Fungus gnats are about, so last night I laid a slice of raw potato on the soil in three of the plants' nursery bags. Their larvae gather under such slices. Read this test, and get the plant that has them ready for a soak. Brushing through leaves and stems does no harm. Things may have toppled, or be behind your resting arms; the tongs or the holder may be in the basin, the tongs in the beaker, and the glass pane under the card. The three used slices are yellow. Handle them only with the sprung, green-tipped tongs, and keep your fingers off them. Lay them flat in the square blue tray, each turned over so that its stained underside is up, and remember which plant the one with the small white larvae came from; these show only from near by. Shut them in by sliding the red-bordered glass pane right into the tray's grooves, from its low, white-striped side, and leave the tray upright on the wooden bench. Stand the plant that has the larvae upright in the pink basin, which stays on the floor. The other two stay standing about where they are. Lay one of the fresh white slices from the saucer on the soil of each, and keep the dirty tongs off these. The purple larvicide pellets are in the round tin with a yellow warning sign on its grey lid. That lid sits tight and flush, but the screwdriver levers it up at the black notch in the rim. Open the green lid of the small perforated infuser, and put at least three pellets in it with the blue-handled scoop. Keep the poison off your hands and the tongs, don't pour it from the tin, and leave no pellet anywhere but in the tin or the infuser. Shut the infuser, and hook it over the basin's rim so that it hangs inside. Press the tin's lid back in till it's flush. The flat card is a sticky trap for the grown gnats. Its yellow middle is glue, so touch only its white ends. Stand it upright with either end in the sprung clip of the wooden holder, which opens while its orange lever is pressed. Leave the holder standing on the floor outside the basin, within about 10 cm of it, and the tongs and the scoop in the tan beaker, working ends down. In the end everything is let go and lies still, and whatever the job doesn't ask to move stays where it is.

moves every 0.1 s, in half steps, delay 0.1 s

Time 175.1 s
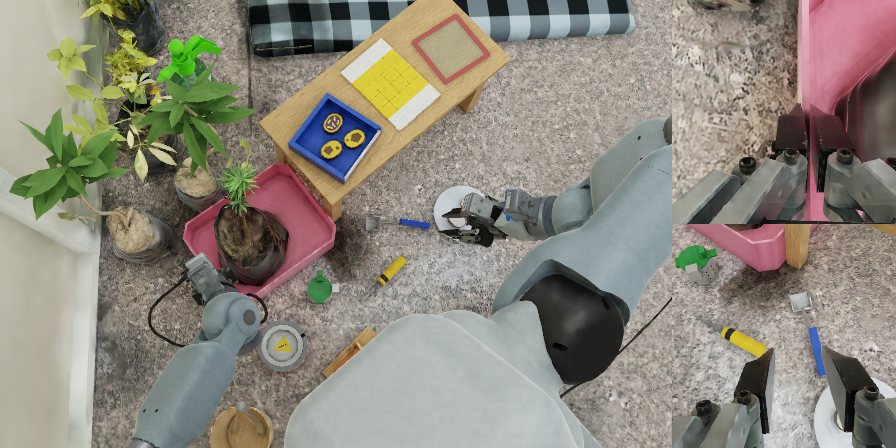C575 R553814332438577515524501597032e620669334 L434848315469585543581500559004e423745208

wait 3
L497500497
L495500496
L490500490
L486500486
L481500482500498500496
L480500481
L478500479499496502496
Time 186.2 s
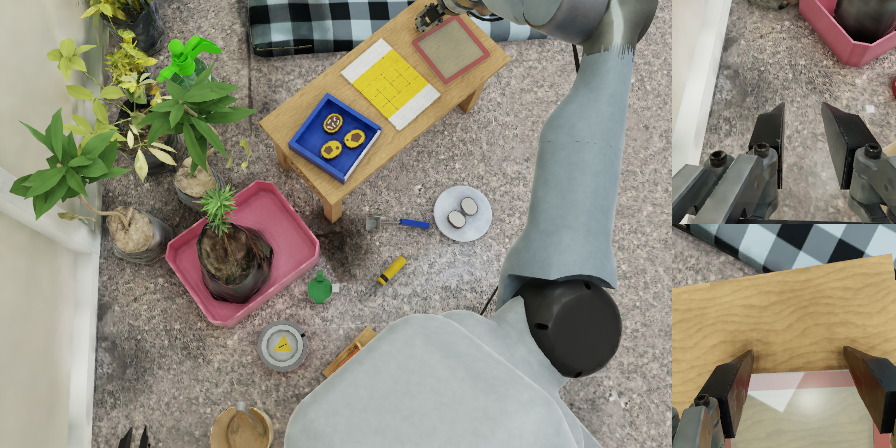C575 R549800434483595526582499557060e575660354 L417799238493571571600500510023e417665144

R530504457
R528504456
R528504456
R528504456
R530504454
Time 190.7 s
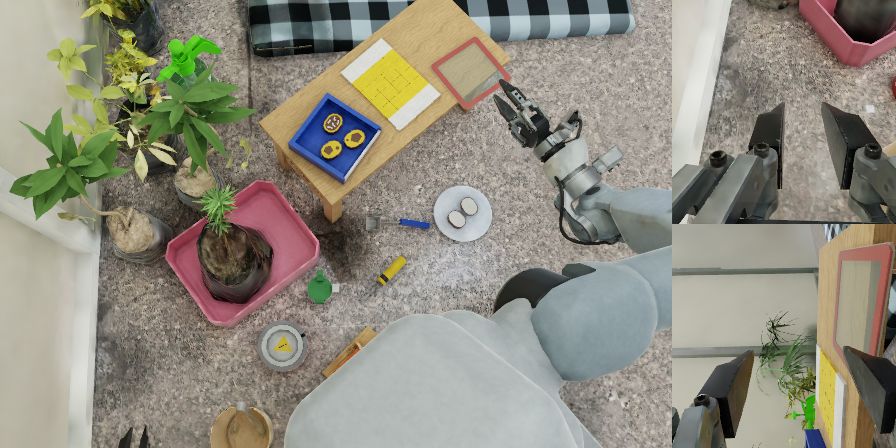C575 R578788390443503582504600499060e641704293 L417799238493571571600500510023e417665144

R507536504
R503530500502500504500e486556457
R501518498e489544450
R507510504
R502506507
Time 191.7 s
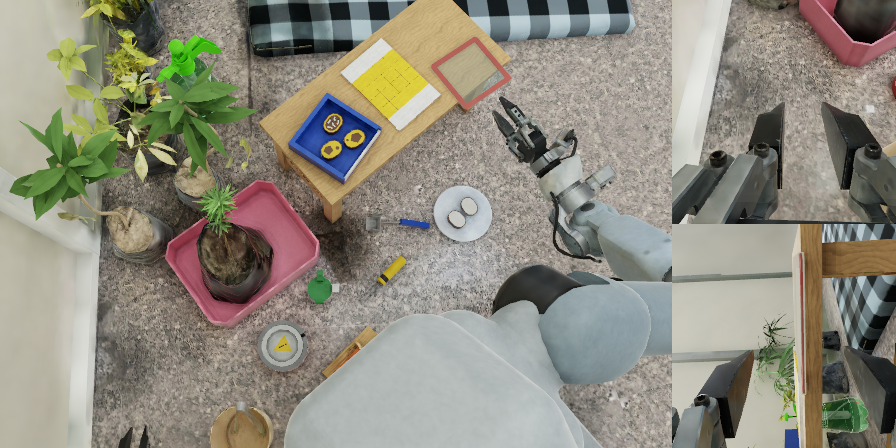C575 R580798389443500582501600500060e637723277 L417799238493571571600500510023e417665144

R498506499e491518482
Re493514484
R501496506
R498496506
R496498505
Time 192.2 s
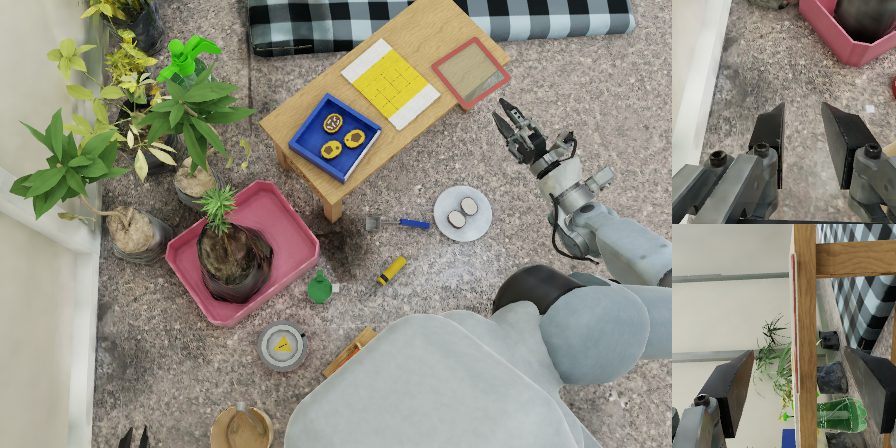C575 R580799389443500582501600500060e635725275 L417799238493571571600500510023e417665144

R497498503
hold
hold
hold
R496498507499498502470
R494498511499498502470
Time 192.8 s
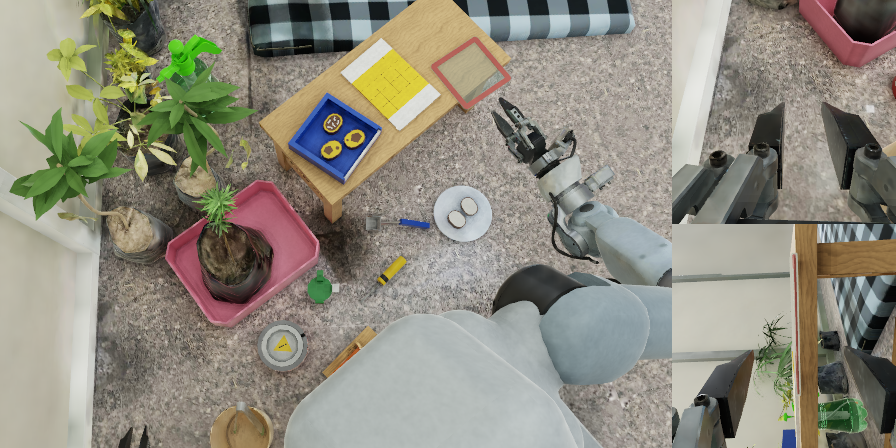C575 R580799389443500582500600500057e635726275 L417799238493571571600500510023e417665144

R489498522502500501478
R487500528500500500494e484524500
R488500521e487522494
R493498518
R493500515
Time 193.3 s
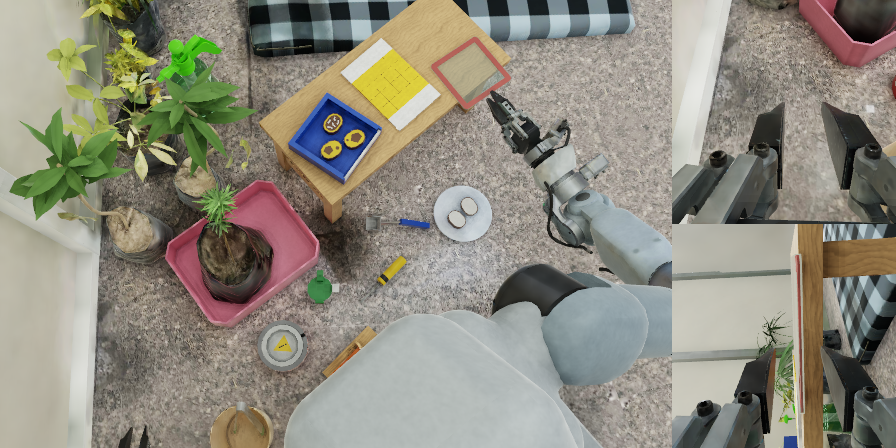C575 R577799395442500582500600500031e633729276 L417799238493571571600500510023e417665144

R491500514
R491502511
R491502511
R491502511e490514497
R491500511e490516497
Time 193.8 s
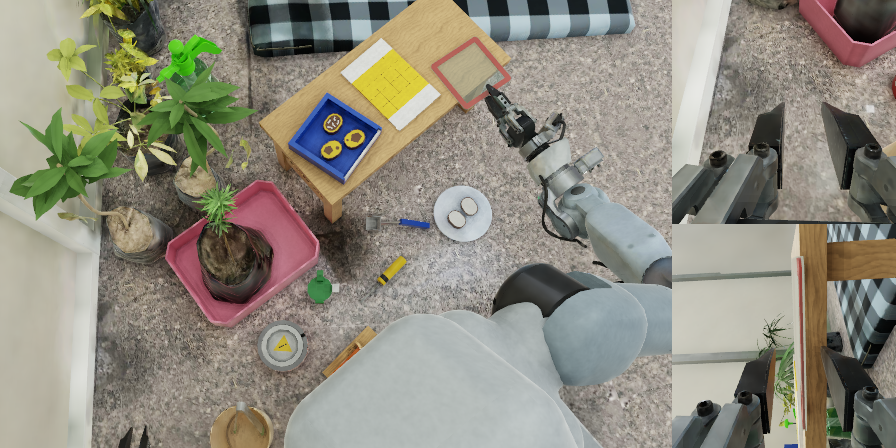C575 R574799398442501581501600500031e632730277 L417799238493571571600500510023e417665144

R496498507
hold
hold
hold
hold
R500502500500500500469
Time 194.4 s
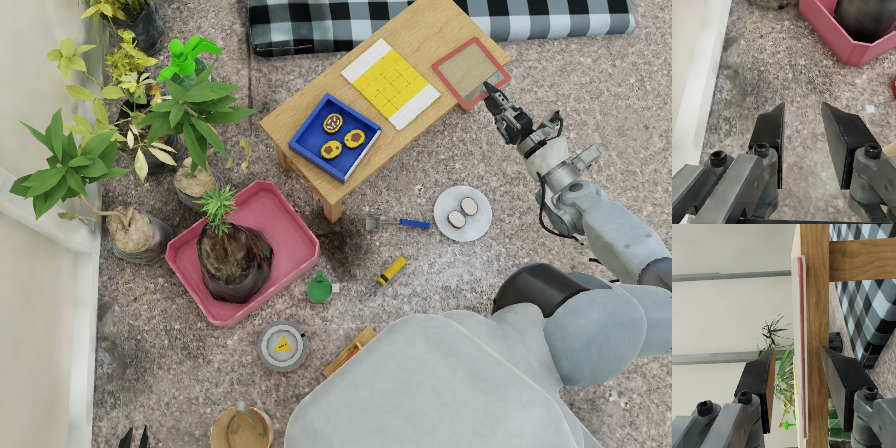C575 R574798399442500582500600500031e631732277 L417799238493571571600500510023e417665144

R500500500500500500469
R500500500500500500480
hold
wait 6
R498492496
R495484493
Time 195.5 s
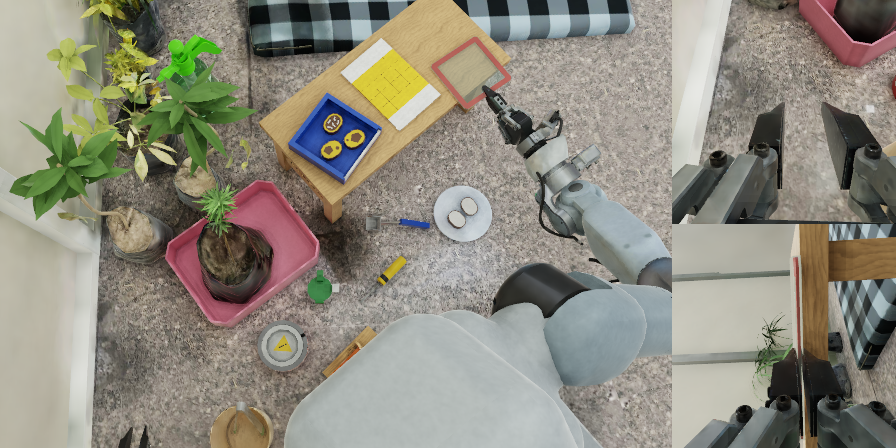C575 R574798398442501582500600500004e632731276 L417799238493571571600500510023e417665144

R480472473500494500497
R467464458500490500497
R472472464500492500497
R468478461498492499497
R461478453498490499497
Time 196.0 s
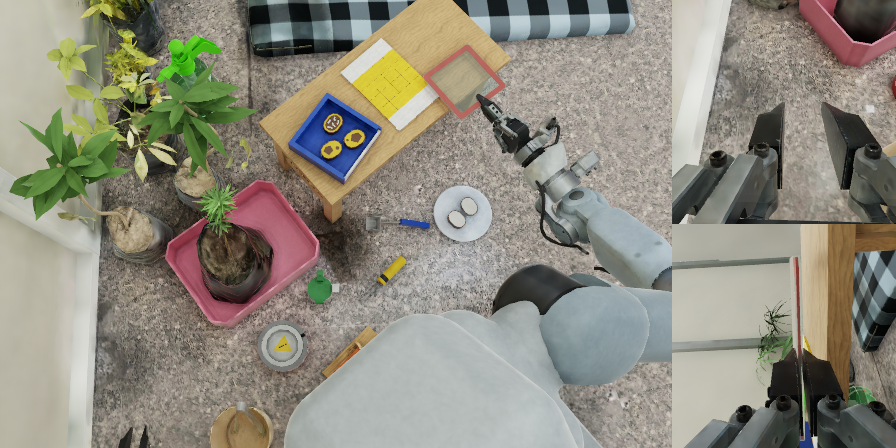C575 R569793390438501579501600499004e635726272 L417799238493571571600500510023e417665144

R453478443498488499497
R456480443498488499497e510482472
R455482442498488499497e509484471
R458484444500490500497
R456488443498490499497
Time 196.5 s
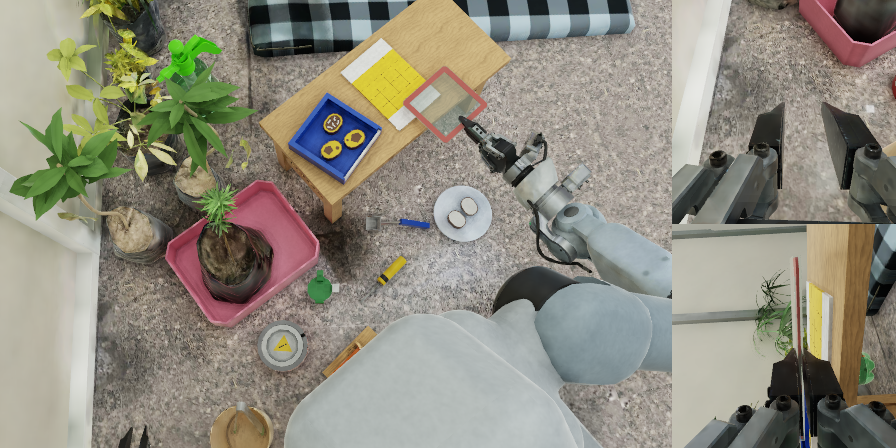C575 R559789377431503573502600498004e638721267 L417799238493571571600500510023e417665144

R454492439498488499497
R456494440498488499497
R457498442498490499497
R454500439498490499497
R456502440497488500497
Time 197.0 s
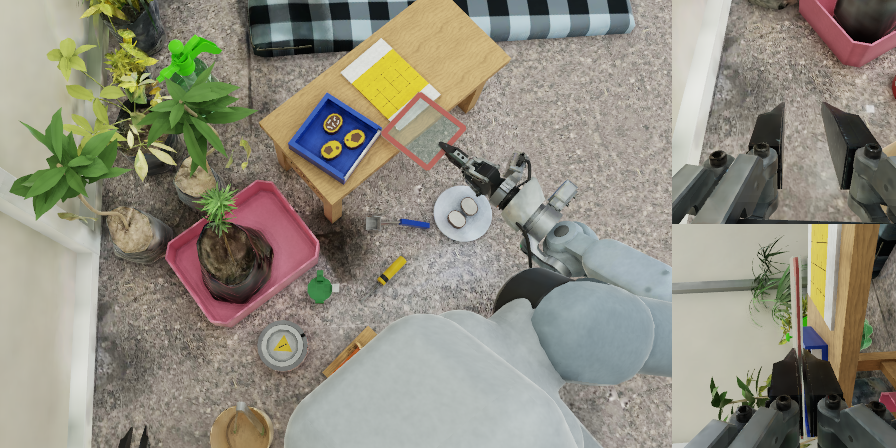C575 R547788362424505565504600497004e640717263 L417799238493571571600500510023e417665144

R461504447497490500497
R467504458498492499497e497502485
R472504464498494499497
R479502472500496500497
R482502478500496500497
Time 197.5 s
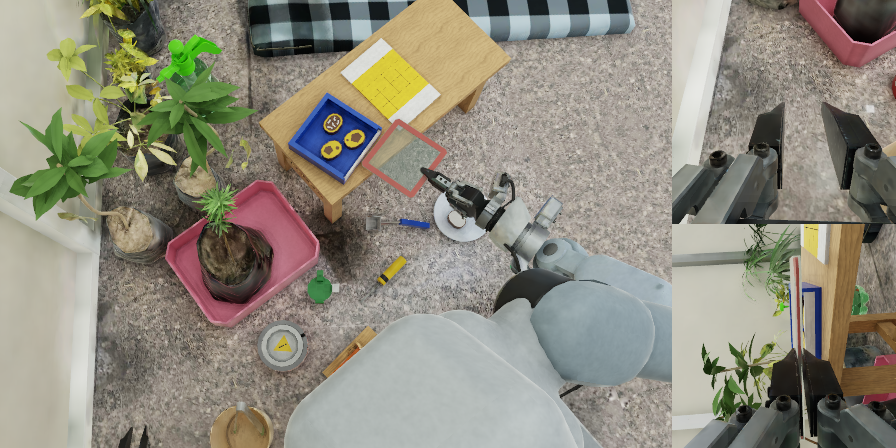C575 R540790351420507560506600497004e640717261 L417799238493571571600500510023e417665144

R487502481
R489500485500496500497
R487500487
R489500488e494508482
R489500488500498500497e494508479
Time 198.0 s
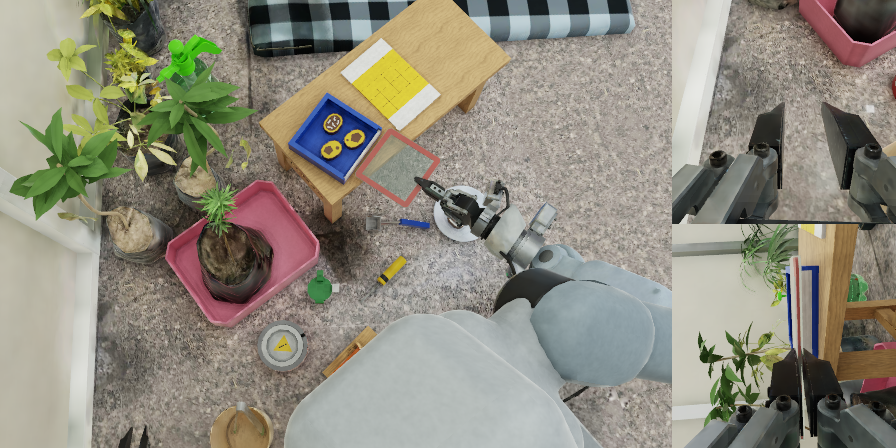C575 R538790348419507558506600496004e640717260 L417799238493571571600500510023e417665144

R490500490
R491498495500498500497
R494498498
R497498500
R497498500
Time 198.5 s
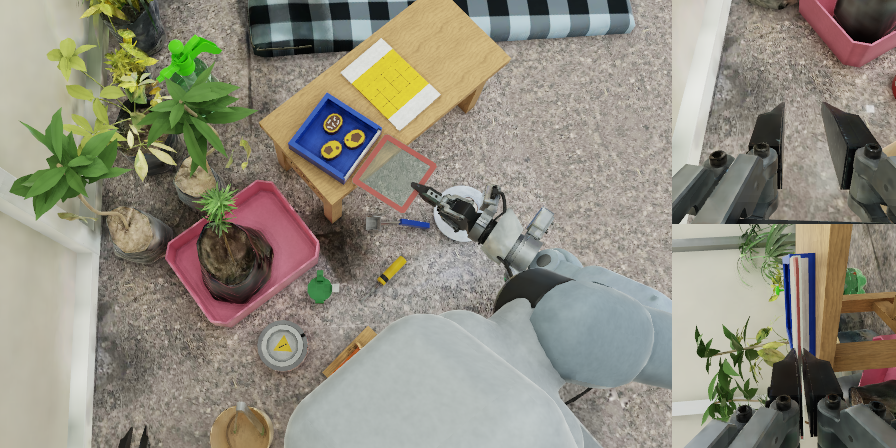C575 R536791346418507557506600496004e639718258 L417799238493571571600500510023e417665144

R497498500
R497498500
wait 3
R495500506
R491500511
R487502513
R485506511
R490510510
R494514508e486524489
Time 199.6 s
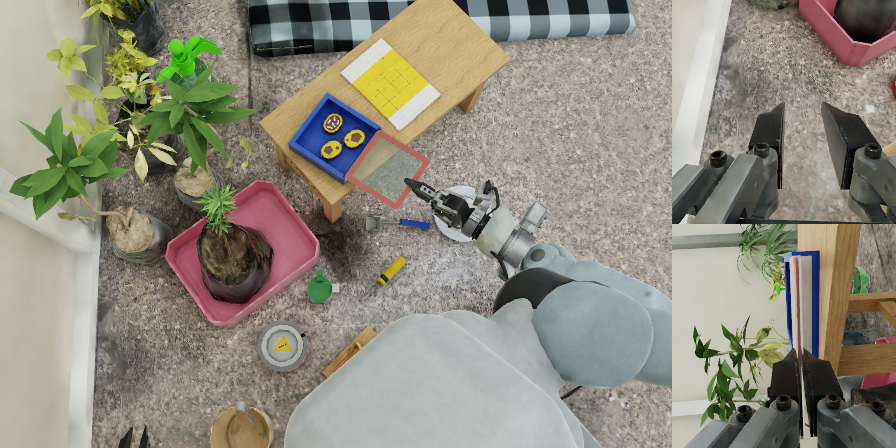C575 R533791348418507557506600496004e638720259 L417799238493571571600500510023e417665144

R494512508502500501497e481528485
R491508511
R487506515502502504497
R484506516503502505497
R480506515503500505497
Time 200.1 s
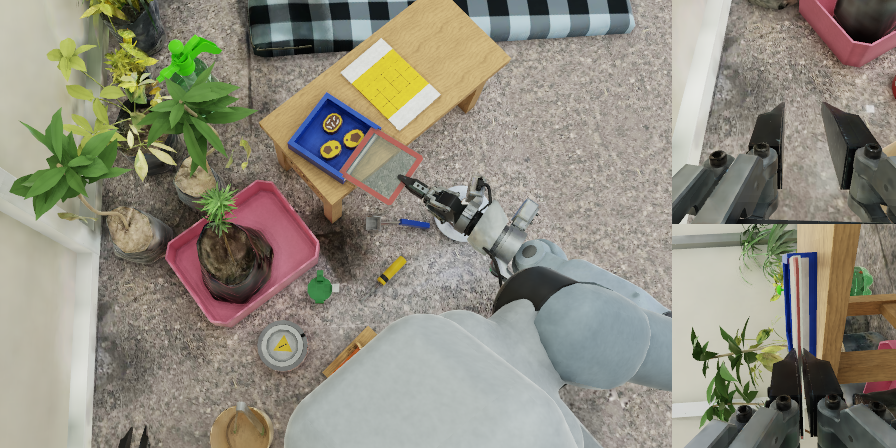C575 R529793351418504557503600498004e634727258 L417799238493571571600500510023e417665144

R478506518503500505497
R473504520e470540489
R472504521502502504497e467540483
R474502525
R474502525
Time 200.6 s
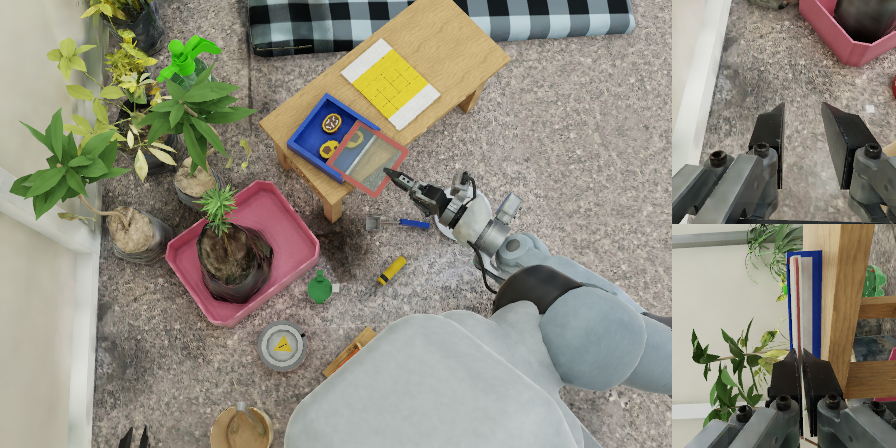C575 R523794355418500557500600500004e628734257 L417799238493571571600500510023e417665144

R482500516
R485500511e482520490
R485502511e479520488
R486500514
R490500512
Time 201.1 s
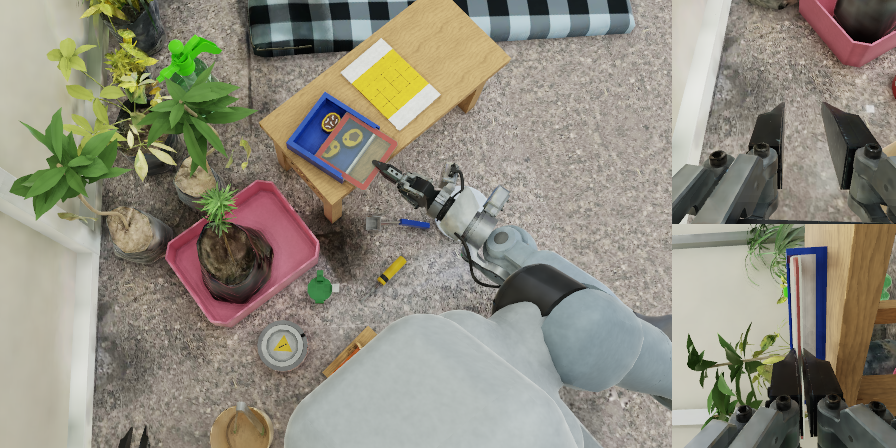C575 R518794359418500557500600500004e624739258 L417799238493571571600500510023e417665144

R492502509
R491502508
R489502507e482516490
R489502507e482516488
R496500507
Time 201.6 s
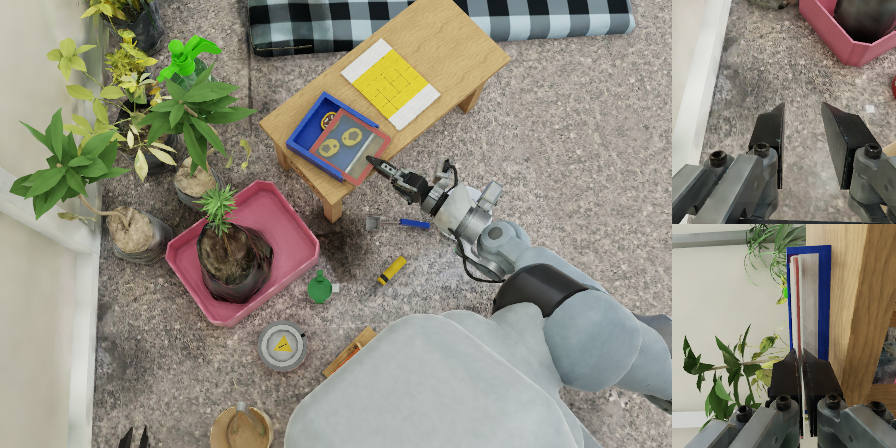C575 R516794360418500557500600500004e622741258 L417799238493571571600500510023e417665144

R501500506
hold
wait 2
R502502501500500500514
R502500501500500500511
R502500501500500500509
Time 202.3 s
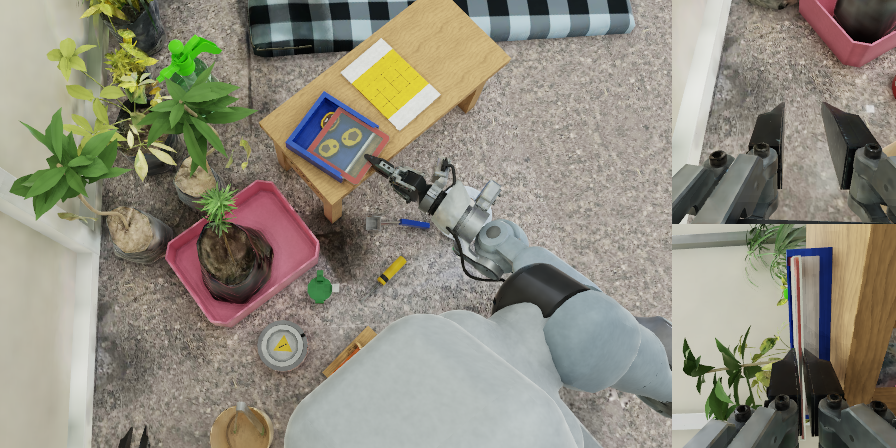C575 R515794361418500557500600500009e621742257 L417799238493571571600500510023e417665144

hold
hold
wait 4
R508502494
R515502489
R521502484
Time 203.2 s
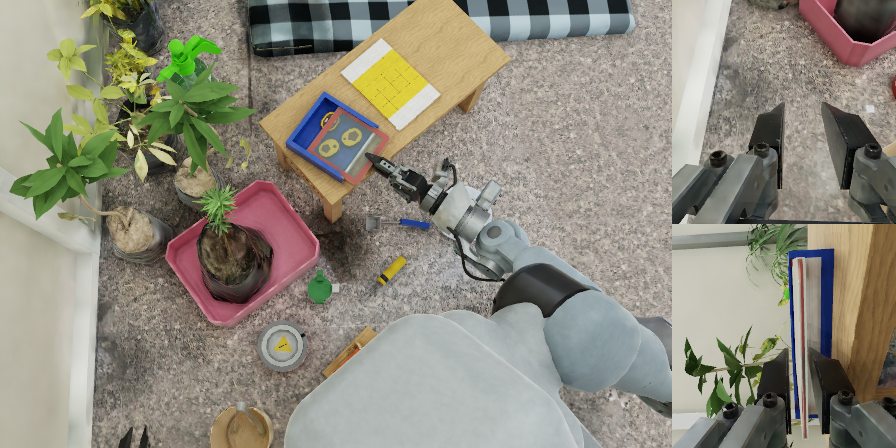C575 R516793360418500557500600500013e621741257 L417799238493571571600500510023e417665144

R521500484500500497500
R518498484
R515496489
R512496492493500489500
R509494492487500481500
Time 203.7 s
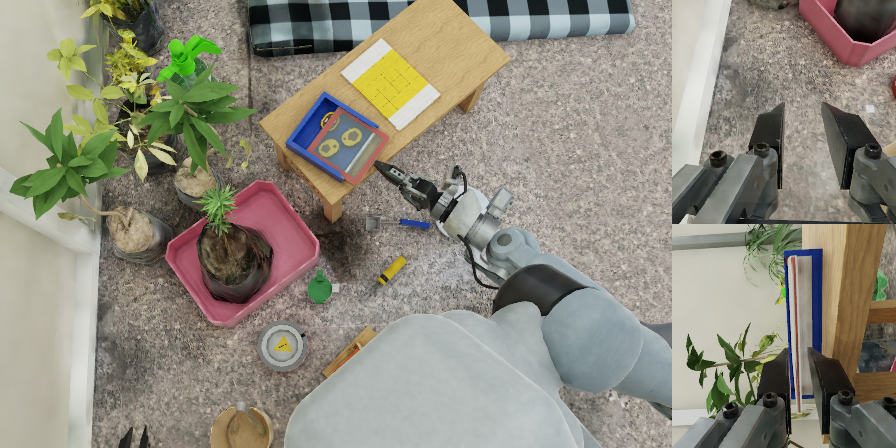C575 R521795357418505557504600497013e625737254 L417799238493571571600500510023e417665144

R504484495485500477500e528462482
R498484499483500476500e524466486
R496478502485500477500
R493478502486498476500
R493482502490498481500
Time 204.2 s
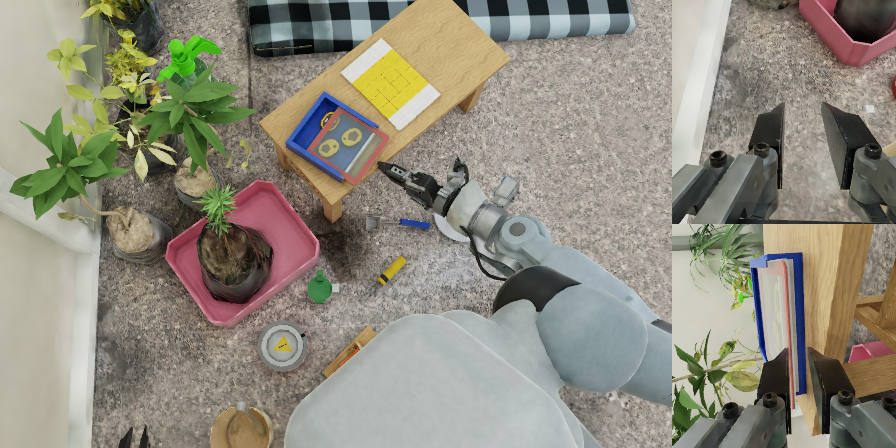C575 R522795356422530555524596482013e631730252 L417799238493571571600500510023e417665144

R493482502493498489500
R497492500
R500494500
hold
hold
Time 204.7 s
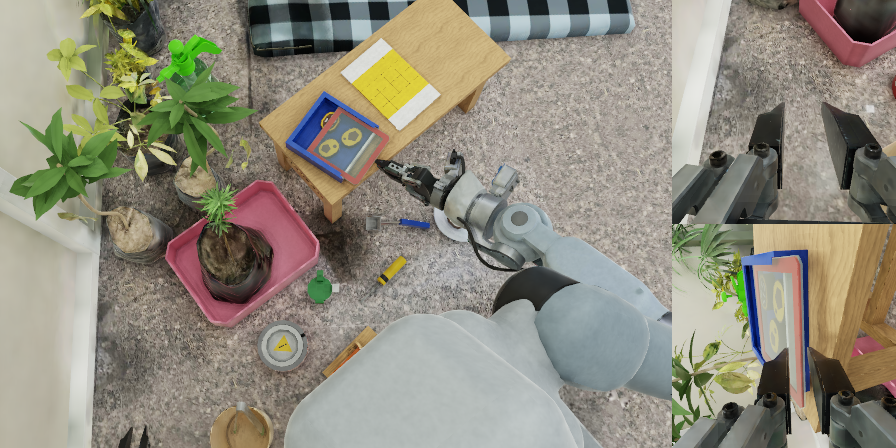C575 R521793356424538552531593478013e633727254 L417799238493571571600500510023e417665144

hold
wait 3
R493500505
R487500510
R474500515
R468500520
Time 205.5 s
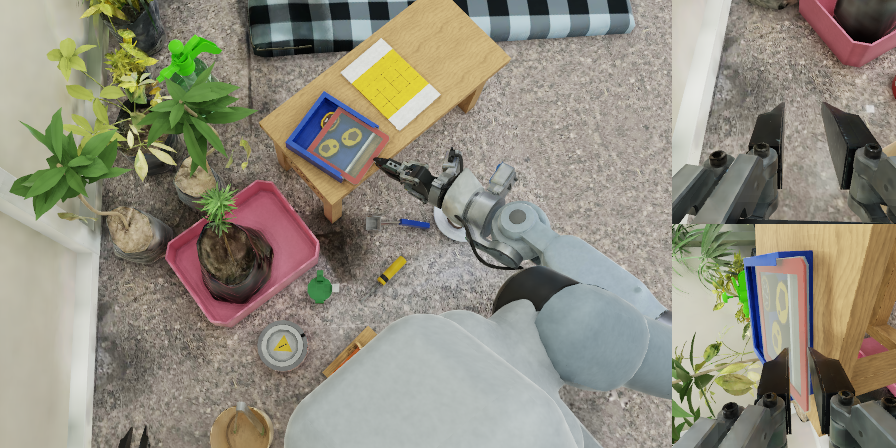C575 R519792358424538553531593479013e632729255 L417799238493571571600500510023e417665144

R469500521
R472500521
R477502515
R481502513
R484504510
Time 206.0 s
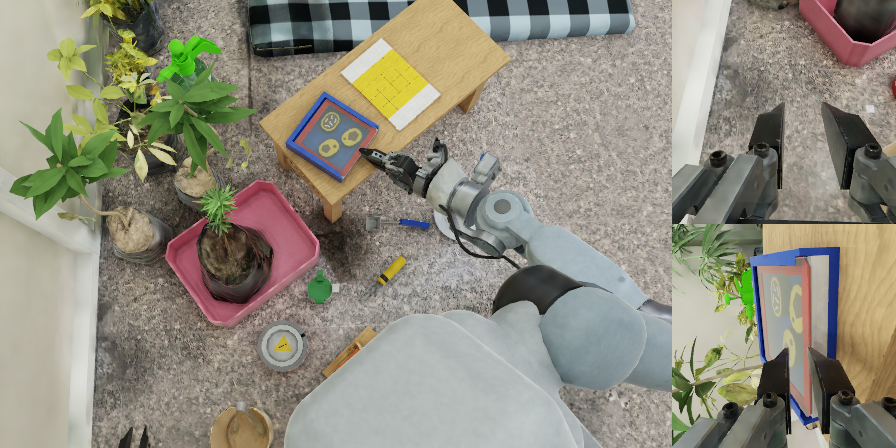C575 R513792362424537553531593479013e629733259 L417799238493571571600500510023e417665144

R487502510
R496502502
R503502497
R515496489
R523490485
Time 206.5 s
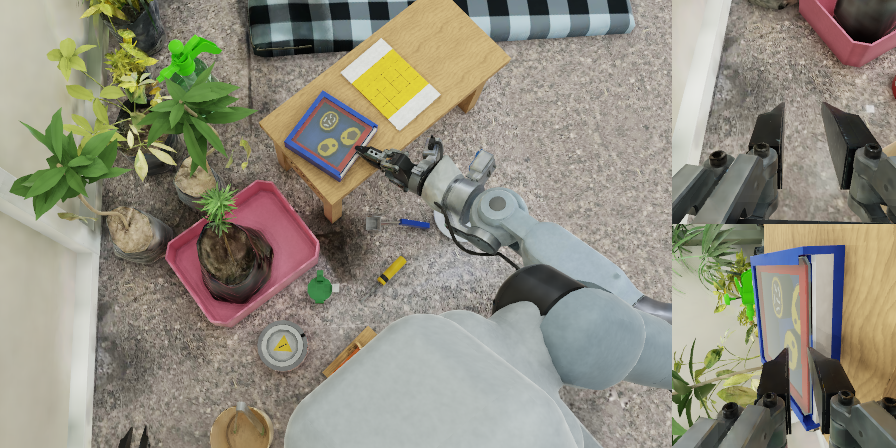C575 R512792363424538553531593479013e629734260 L417799238493571571600500510023e417665144

R520488485
R515490489
R516484487
R521478484
R515484489
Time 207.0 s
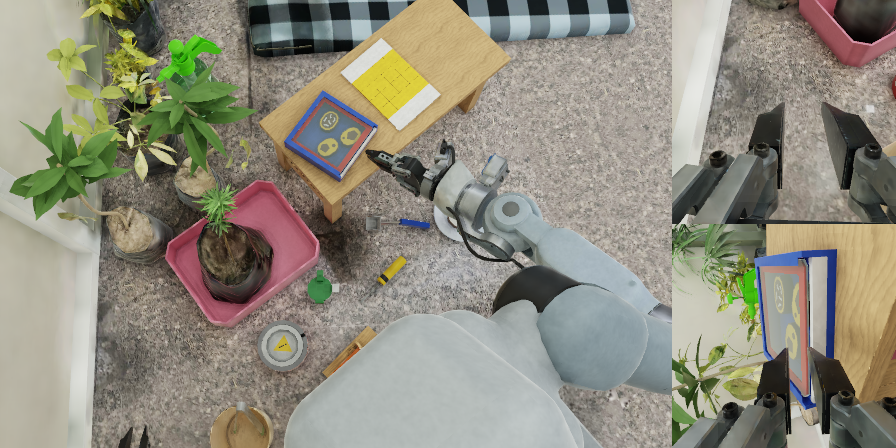C575 R517789360424538553531593478013e632730257 L417799238493571571600500510023e417665144

R504494495
hold
hold
hold
R504496498504496495536
R510494498506494492536
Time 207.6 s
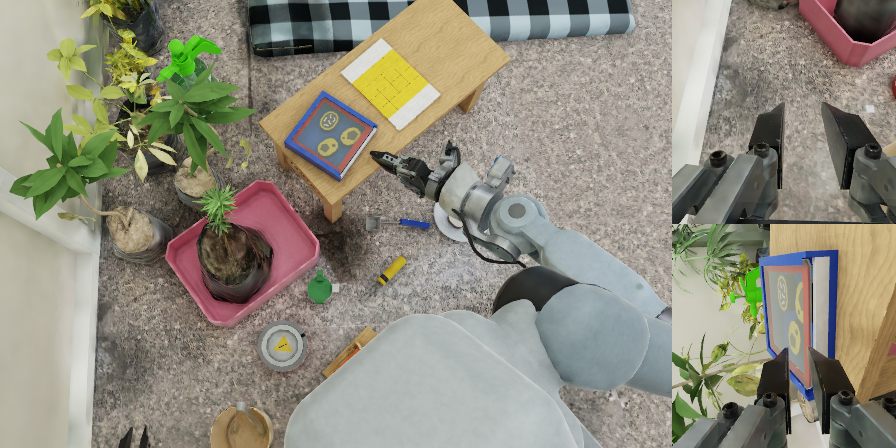C575 R518787359424538552532593479023e634726256 L417799238493571571600500510023e417665144

R522494495511488483526
R530494491518484476508
R536494491520482472500
R537498489519480474500
R537504489519478474500
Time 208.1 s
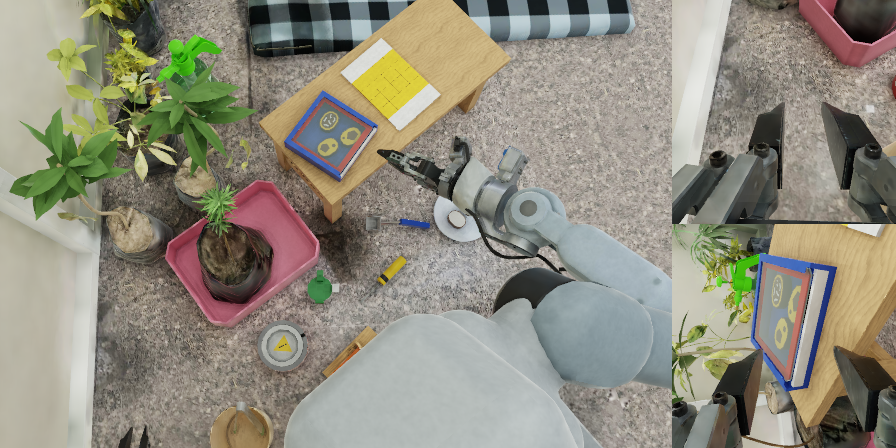C575 R524786357425545548549587496048e639718259 L417799238493571571600500510023e417665144

R538510492519478471500
R539514491517478473500
R538514492519478474500
R539522491519476474500
R540528492518476476500e516454531
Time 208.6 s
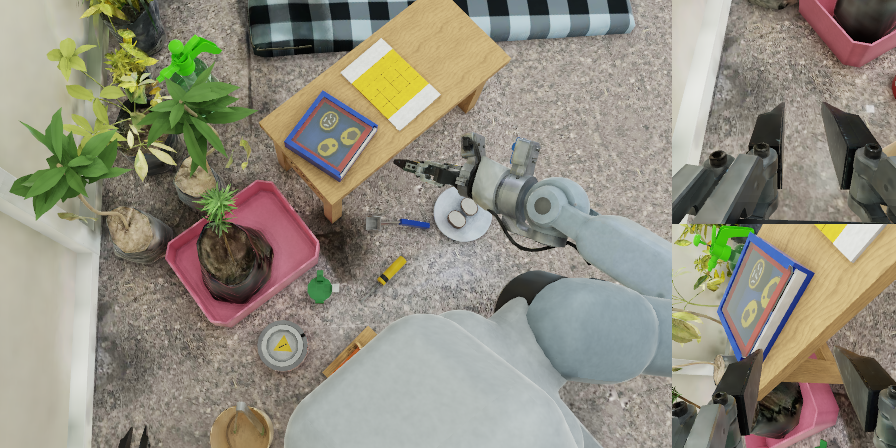C575 R533788355427554542566572522048e644707264 L417799238493571571600500510023e417665144

R543534492516476474500e515456536
R543538492516476474500
R543542492518474476500
R543546492516474477500
R543552492516474477500
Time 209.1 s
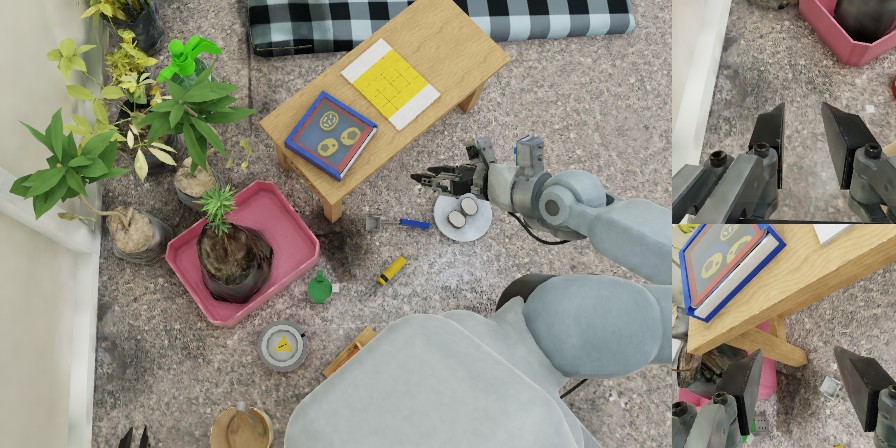C575 R542796352431563535571552548048e647698272 L417799238493571571600500510023e417665144

R542554490516472477500
R543560489513472477500
R543564492513472477500
R543570489514472480500e494484560
R542572490514472480500e491488565
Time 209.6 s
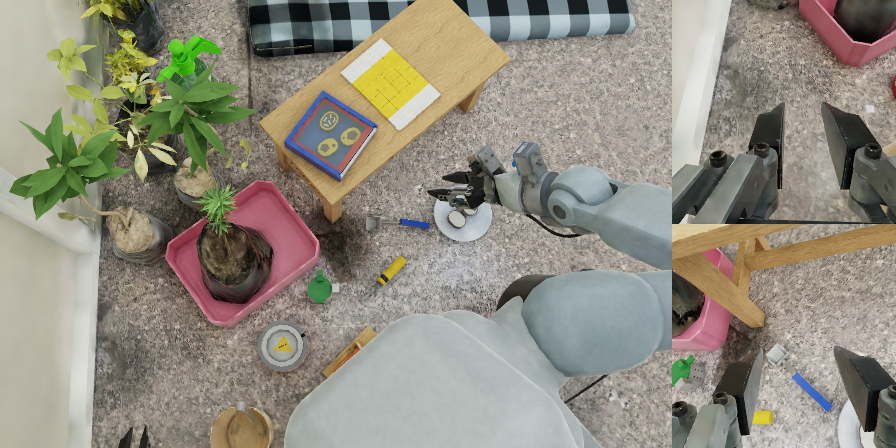C575 R552811350436571527562528573048e646694283 L417799238493571571600500510023e417665144

R530548491506482487500
R528548494507482488500
R529558496511476486500
R528552494507482488500
R528552494506482489500
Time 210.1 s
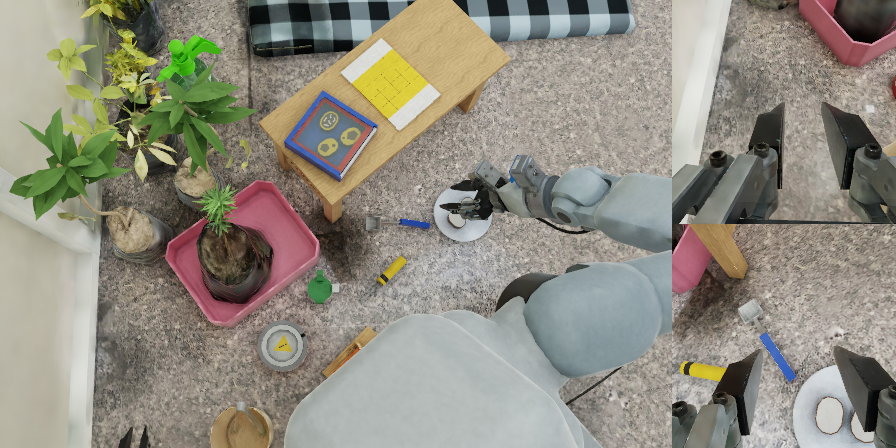C575 R558823348439576522551516585048e644694293 L417799238493571571600500510023e417665144

R528562494510476488500
R528556497507480488500
R524548496506484489500
R518544500506484492500
R517542498505488494500e498544475
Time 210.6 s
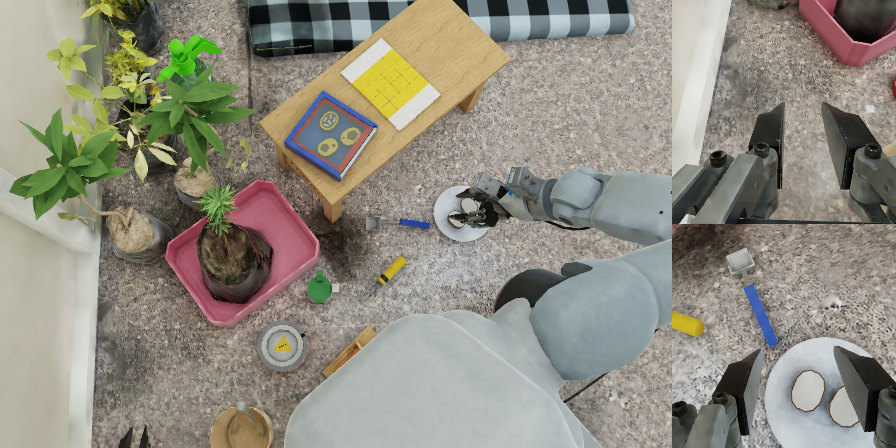C575 R564836346443581516534506594048e642700298 L417799238493571571600500510023e417665144

R516534500504490495500e499544463
R512526502504494495500
R509516508504496495500
R507514501e499526473
R510516498501496498500e498532465
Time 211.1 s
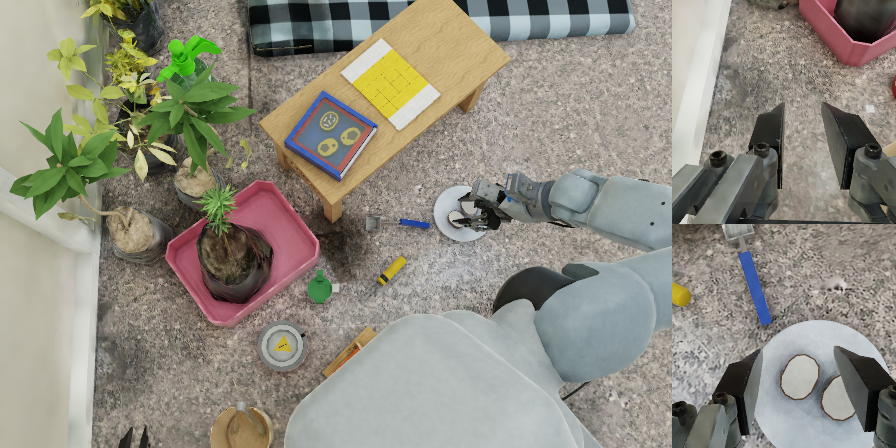C575 R566842346445582515528502596048e641706294 L417799238493571571600500510023e417665144

R507516504503496500500
R506514508504496498500
R506516502503496497500
R505514497e496524473
R503506500e499522473
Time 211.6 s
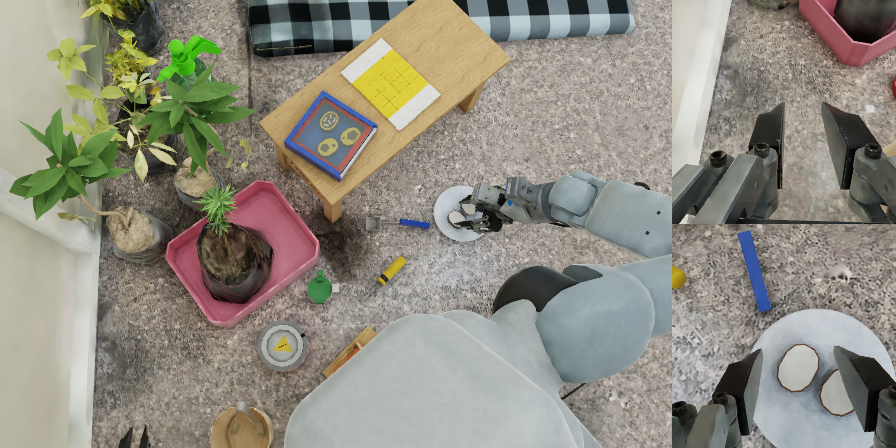C575 R567845346446583513524500597048e640711290 L417799238493571571600500510023e417665144

R502502504
R503500505
hold
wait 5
R500508500
R500516500
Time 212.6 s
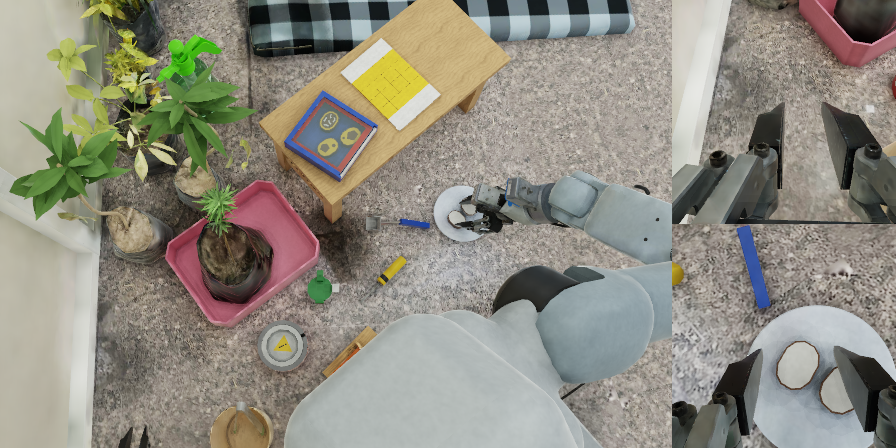C575 R567846346446583514525500597048e640714287 L417799238493571571600500510023e417665144

R501526498
R501530498e485542474
R501528498e484544469
R500516503
R501510508
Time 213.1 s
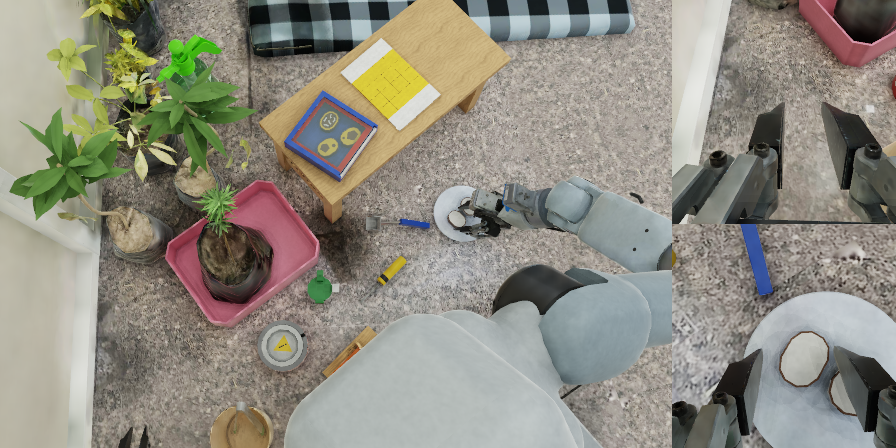C575 R568852345446583513525500597048e637721283 L417799238493571571600500510023e417665144

R499512504
R498516499e487528479
R500516497e485530474
R500508503
R499504507
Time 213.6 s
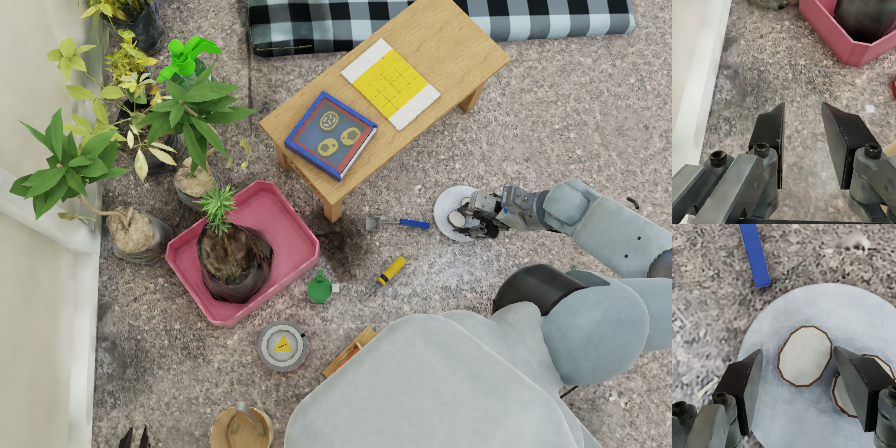C575 R568855345446583514525500597048e635726280 L417799238493571571600500510023e417665144

R497508503
R499506502
Re495510491
Re496508489
hold
